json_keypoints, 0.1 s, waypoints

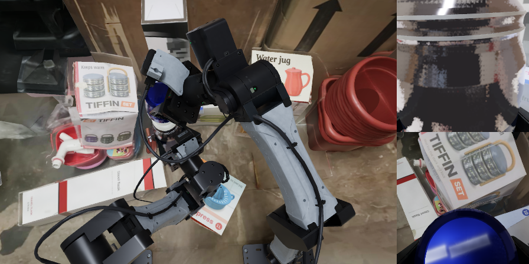R 335 60 368, 22 72 -65, 95 -30 -1, 68. L 329 60 182, 85 53 -1, 53 -85 -2, 73. Camera 71 -3 870, 35 -2 -94, -5 -100 0
{"right": {"points": [308.6, -27.0, 446.2, 293.0, 73.0, 368.1, 376.6, 46.9, 367.3]}, "left": {"points": [226.5, -2.9, 182.6, 353.0, 20.9, 180.9, 304.1, 99.8, 182.4]}}

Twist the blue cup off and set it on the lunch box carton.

{"right": {"points": [295.4, -40.2, 453.0, 303.6, 57.7, 374.7, 369.3, 23.3, 373.7]}, "left": {"points": [225.3, -3.3, 183.2, 348.4, 25.5, 180.8, 306.9, 93.3, 182.2]}}
